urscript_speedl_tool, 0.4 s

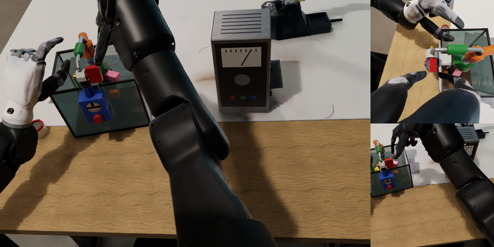R -236 463 570, -61 79 -8, -9 3 100, 18, tips -19 79 180, -21 124 189, -26 87 129, -44 91 126, -64 96 121. L -315 465 601, 67 9 74, 12 -99 1, 47, tips 10 90 158, 9 164 163, 19 114 109, 37 109 105, 54 114 103. Camera 710, -11 76 64, 99 14 0

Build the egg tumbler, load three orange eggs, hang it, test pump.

speedl(in_tool([-0.006, -0.003, -0.001, -0.02, -0.04, -0.03]), a=5) # right
rq_move(186) # right
set_thumb([0.000, 0.000, 0.000]) # right
set_index([0.000, 0.000, 0.000]) # right
set_middle([0.000, 0.000, 0.000]) # right
set_ring([0.000, 0.000, 0.000]) # right
set_little([0.000, 0.000, 0.000]) # right
speedl(in_tool([0.001, 0.000, -0.001, 0.00, 0.00, -0.01]), a=5) # left
rq_move(86) # left
set_thumb([0.000, -0.002, 0.000]) # left
set_index([0.000, 0.000, 0.000]) # left
set_middle([0.000, 0.000, 0.000]) # left
set_ring([0.000, 0.000, 0.000]) # left
set_little([0.000, 0.000, 0.000]) # left
